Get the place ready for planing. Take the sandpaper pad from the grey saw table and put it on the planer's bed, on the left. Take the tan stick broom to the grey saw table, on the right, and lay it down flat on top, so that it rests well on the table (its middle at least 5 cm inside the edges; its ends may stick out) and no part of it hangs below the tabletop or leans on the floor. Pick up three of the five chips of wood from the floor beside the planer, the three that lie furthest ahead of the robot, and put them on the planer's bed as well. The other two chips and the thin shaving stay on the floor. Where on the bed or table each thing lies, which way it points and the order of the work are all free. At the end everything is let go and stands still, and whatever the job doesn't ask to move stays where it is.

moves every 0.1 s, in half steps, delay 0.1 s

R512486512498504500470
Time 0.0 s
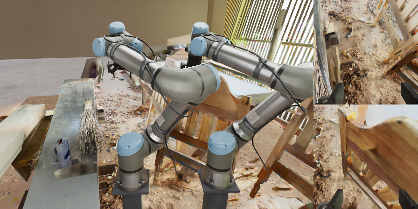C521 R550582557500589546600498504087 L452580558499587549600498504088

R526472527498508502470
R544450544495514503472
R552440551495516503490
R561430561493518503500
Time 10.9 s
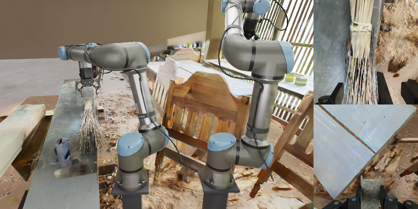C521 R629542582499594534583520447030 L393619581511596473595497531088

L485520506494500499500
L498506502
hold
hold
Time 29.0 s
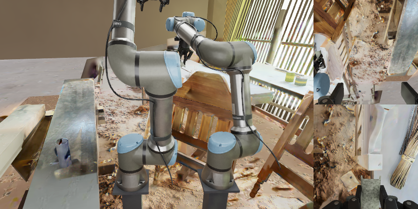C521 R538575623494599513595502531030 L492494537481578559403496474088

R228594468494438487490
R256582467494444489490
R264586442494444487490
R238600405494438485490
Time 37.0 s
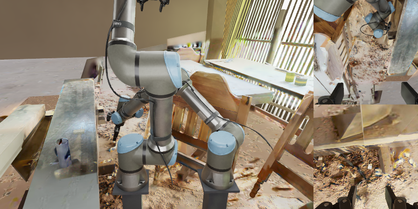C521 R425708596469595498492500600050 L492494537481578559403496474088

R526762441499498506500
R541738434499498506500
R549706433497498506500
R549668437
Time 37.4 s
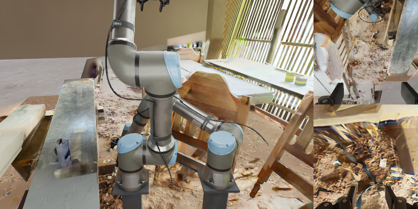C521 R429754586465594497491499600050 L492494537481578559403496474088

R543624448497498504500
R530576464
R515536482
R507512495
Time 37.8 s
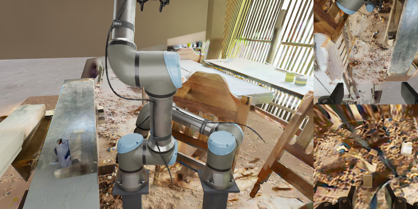C521 R435774578463593496490500599050 L492494537481578559403496474088

R502506498
R502504498
R502504498
R503504496
R502502498
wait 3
R496512497502502500493
R492524497502504500493
R488532496502504500494
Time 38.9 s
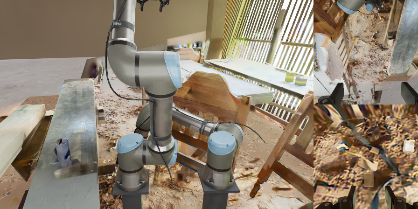C521 R436776577463593496490500600046 L492494537481578559403496474088

R488530498
R488528496500504500500
R488528498
R486528498
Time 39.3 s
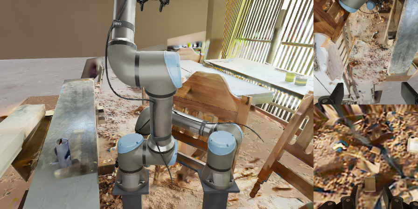C521 R434782577463593497493500600043 L492494537481578559403496474088

R486530500
R486530500
R490528500
R494516501500500500460
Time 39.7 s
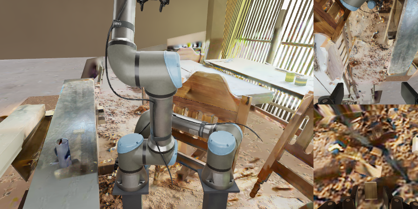C521 R432787577463593498493500600043 L492494537481578559403496474088

R498506500500500500460
R498500500500500500460
R498498500500500500476
R498498500500500500480
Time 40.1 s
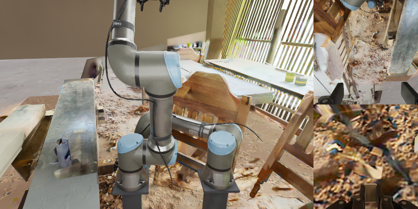C521 R431789577463593498493500600019 L492494537481578559403496474088

R500500500500500500480
R500500500500500500480
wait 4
R506484501
R512468502
R520444503
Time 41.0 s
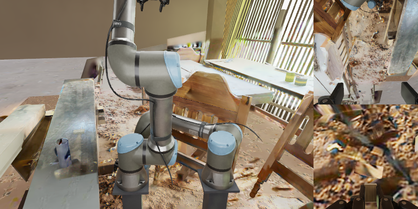C521 R432788576463593497493500600019 L492494537481578559403496474088

R524432504
R524432504
R520438503
R510464504
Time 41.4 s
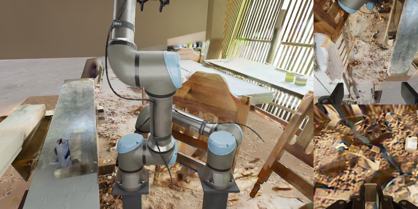C521 R436777577463593497493500600019 L492494537481578559403496474088

R504482503
R500498502
R500498502
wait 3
R498470502
R497440504502498500490
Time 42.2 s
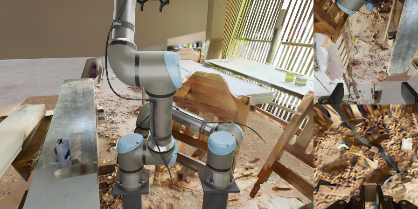C521 R437773577463593498493500600019 L492494537481578559403496474088

R500402502
R500388502
R500374500
R500374500502500500490
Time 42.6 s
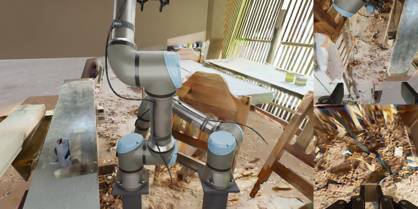C521 R437756577463593498492499600019 L492494537481578559403496474088

R496372499
R492372501504500501490
R486372502
R483374503
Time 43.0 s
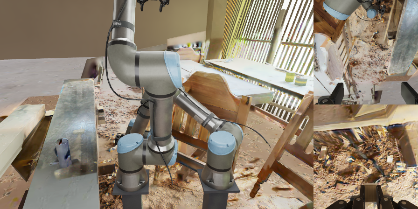C521 R436733578462593499492498600019 L492494537481578559403496474088

R475376504
R471376503502500500490
R467376503
R465376504
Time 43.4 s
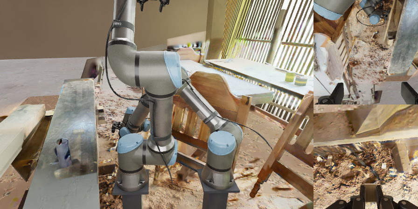C521 R432710578462593500492497600019 L492494537481578559403496474088

R463376506502500500490
R463376506
R465376504
R465376504502500500490
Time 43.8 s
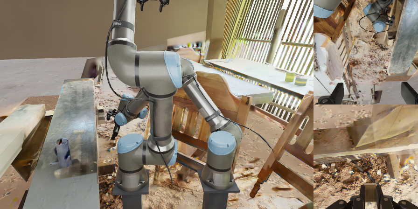C521 R425688579462593501492496600019 L492494537481578559403496474088

R463376506
R463376506504500501490
R463378506
R463376504
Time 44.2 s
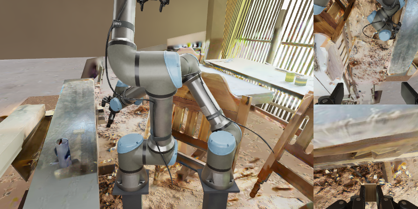C521 R420668580462593502492495600019 L492494537481578559403496474088

R450382506
R440386507502500500490
R420404507
R408422507
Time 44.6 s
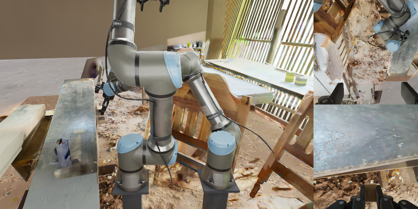C521 R409643582462592503492493599019 L492494537481578559403496474088

R401438508502500500490
R403442509
R422458506
R434466506
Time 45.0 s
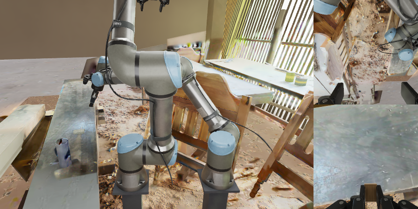C521 R392630583461592504492492599019 L492494537481578559403496474088

R467498503
R484520501
R500540498
R498538500
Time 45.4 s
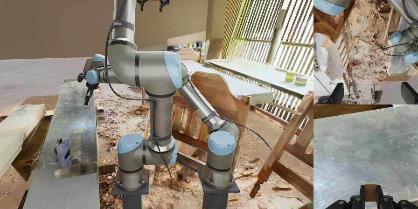C521 R386629584461592504492492599019 L492494537481578559403496474088

R500540498
R500536500
R500536498
R498536500
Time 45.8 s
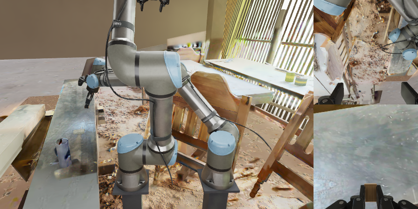C521 R386635584461592504492492599019 L492494537481578559403496474088

R498540500
R498540500
R500540498
R500536498
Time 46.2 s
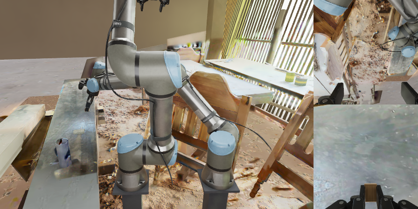C521 R386640584461592504492492599019 L492494537481578559403496474088

R500524498500500498525
R498514500500500498525
R500506500500500500525
R498504500500500500515
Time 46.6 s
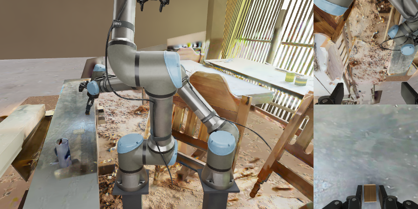C521 R386644584461592504492492599036 L492494537481578559403496474088

R500504498
hold
hold
hold
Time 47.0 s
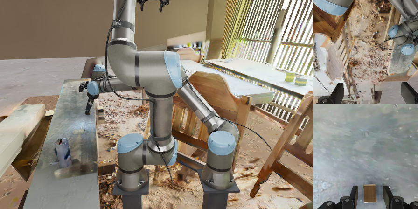C521 R386644584462592504492492599044 L492494537481578559403496474088

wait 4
R500484500
R502466500
R515442505
R531428507
R541430509
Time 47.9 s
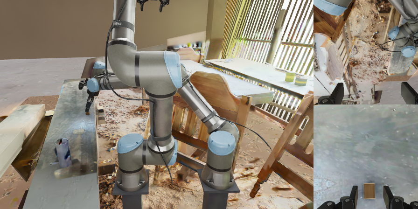C521 R388638584462592504492492599044 L492494537481578559403496474088

R539440508
R523466506
R512484504
hold
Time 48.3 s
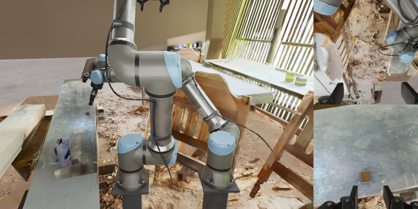C521 R393629585462592504492492599044 L492494537481578559403496474088

hold
R504500501
R510506502500494498500
R518514501503488496500
R530522503503480494500
R540532502503476492500
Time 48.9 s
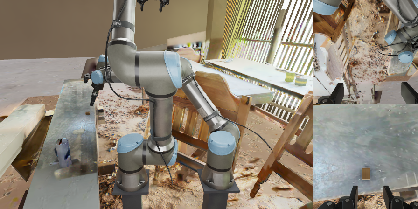C521 R395631585463593503487491599044 L492494537481578559403496474088

R548536504502470490500
R557542501502464488500
R565546500502460490500
R571550499502456490500
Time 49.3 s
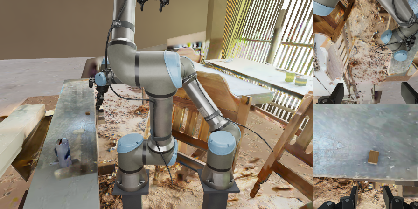C521 R404638586469595498467491594044 L492494537481578559403496474088

R575552498500454490500
R580552495498452489500
R584552491497450491500
R585552489495450493500
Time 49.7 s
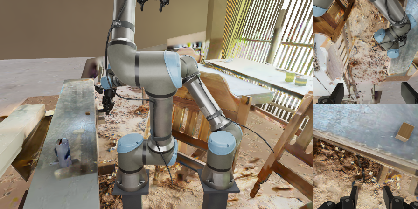C521 R418648585477597489441495581044 L492494537481578559403496474088

R585550487495448495500
R585548485492450497500
R586544482492450499500
R582542481490454500500
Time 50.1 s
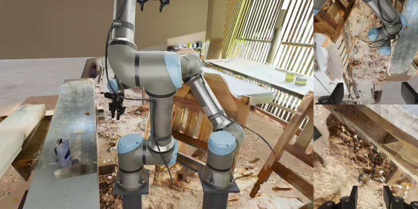C521 R434657583485597479418499557044 L492494537481578559403496474088

R578538480490456500500
R572532481489458502500
R566528480491462503500
R560524481491468505500
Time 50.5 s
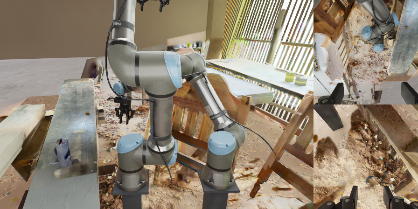C521 R446663579491595471406502535044 L492494537481578559403496474088

R552520482491472503500
R541516486491478503500
R530512489493484503500
R519506493498490502500
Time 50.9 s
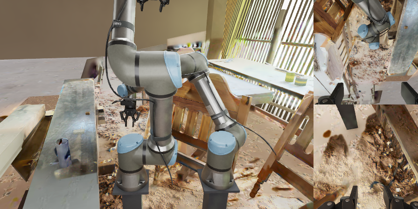C521 R456668576495593464401501516044 L492494537481578559403496474088

R509502497
hold
hold
hold
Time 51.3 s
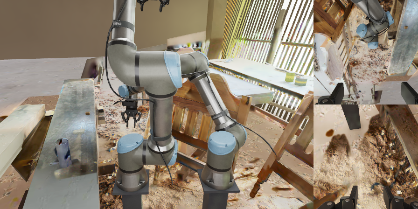C521 R458668575496593463401500513044 L492494537481578559403496474088

hold
R493508503
R476532512
R449570524
R426612533
R411650536
R403682535
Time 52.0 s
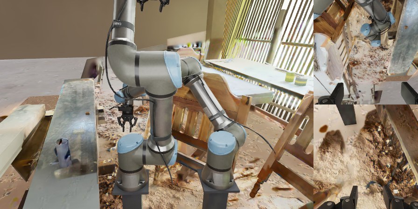C521 R449682580496593463401500512044 L492494537481578559403496474088

R404710529
R412730518
R424742506
R440742496
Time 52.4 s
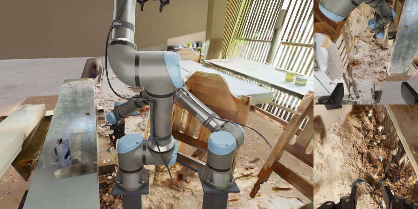C521 R432720585496593463401500512044 L492494537481578559403496474088

R456734485
R473712477
R486680473
R496638475
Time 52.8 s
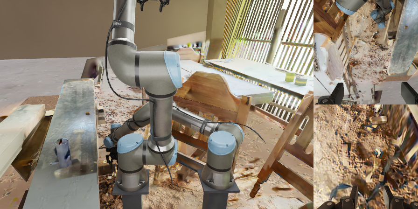C521 R424761582496593463401500512044 L492494537481578559403496474088

R499586484
R499540492
R500512498
hold
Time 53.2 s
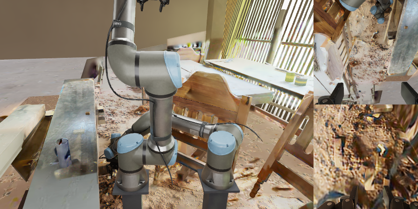C521 R423775580496593463401501512044 L492494537481578559403496474088

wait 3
R501514494
R500524490
R498532486
R498530488
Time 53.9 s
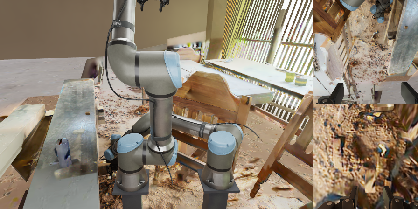C521 R424778579496593463401501513044 L492494537481578559403496474088

R498528488498500502500
R498528488
R498528488
R500530488
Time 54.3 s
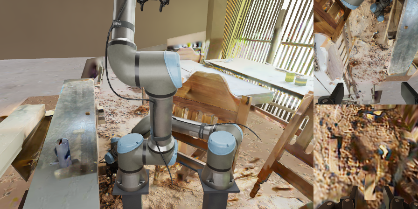C521 R423783576495592462401500513044 L492494537481578559403496474088

R498530488
R498528488
R499516492500500500460
R500506498500500500460
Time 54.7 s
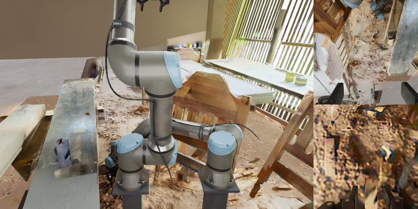C521 R423788574495592462401500513043 L492494537481578559403496474088

R500500500500500500460
R498500502500500500475
R500500500500500500480
R500500500500500500480
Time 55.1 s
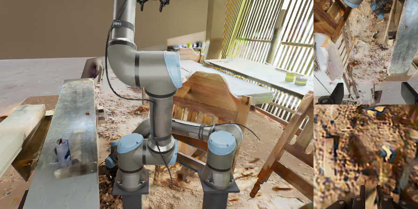C521 R423789574495592462401500513019 L492494537481578559403496474088

R502500498500500500480
R500500500
hold
hold
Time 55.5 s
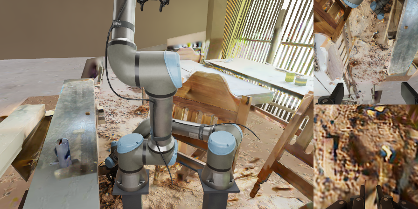C521 R423789574495592462401500513019 L492494537481578559403496474088

hold
R501484506
R502470512
R502444523
R501430531
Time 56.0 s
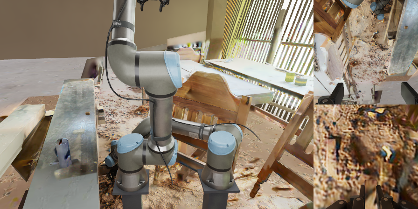C521 R424786575496592462401500512019 L492494537481578559403496474088

R501430531
R502440527
R499464516
R499480508
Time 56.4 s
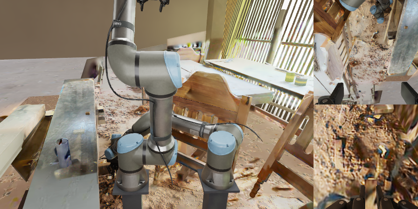C521 R424775579495592462401500512019 L492494537481578559403496474088

R497494504
R497496504
R497496504
R497496504
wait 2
R499468504502510500490
R497438504502518500490
R497402504502530502490
